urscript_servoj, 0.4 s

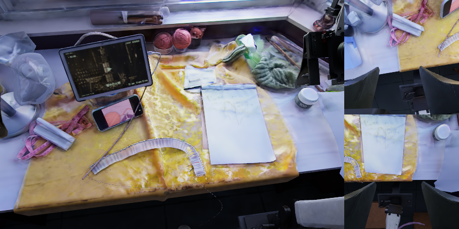R joints -11 85 111 -87 -6 -9, 275 -373 311, 50 1 -86, -1 -100 -2, 87. L joints 7 72 88 -73 5 19, 261 359 269, 55 -2 -83, -21 -97 -11, 78. Camera 1 0 711, 49 -8 -87, -13 -99 2
servoj([-0.1958, 1.4810, 1.9447, -1.5183, -0.1041, -0.1520]) # right
rq_move(0) # right
servoj([0.1153, 1.2598, 1.5425, -1.2757, 0.0818, 0.3345]) # left
rq_move(27) # left

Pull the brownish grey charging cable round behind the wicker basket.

servoj([0.0330, 1.0320, 1.2085, -1.0807, 0.1610, 0.5980]) # left
rq_move(55) # left
